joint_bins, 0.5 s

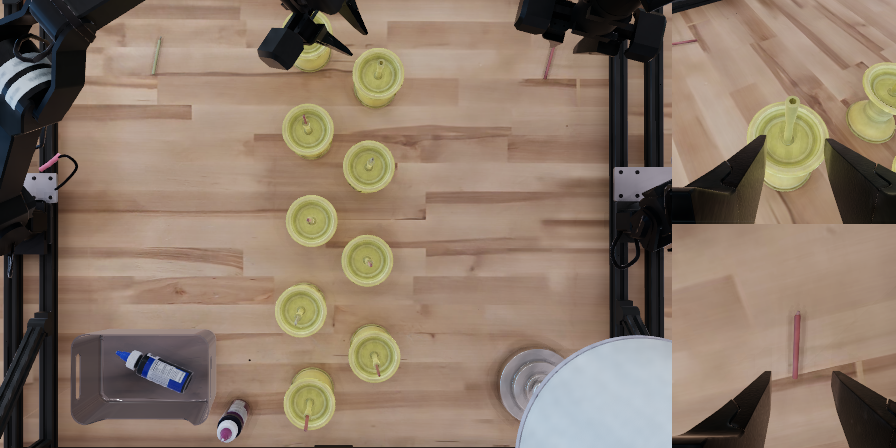R joints -65 100 67 -62 -2 40, 254 -336 61, -9 1 -100, -26 -97 1, 31. L joints 40 136 122 -55 51 63, 236 -24 142, -45 -66 -60, -84 55 3, 30. Camera -7 -5 852, 0 0 -100, 0 -100 0

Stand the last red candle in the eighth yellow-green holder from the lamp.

127 133 118 143 128 129 82 122 130 124 141 126 119 81
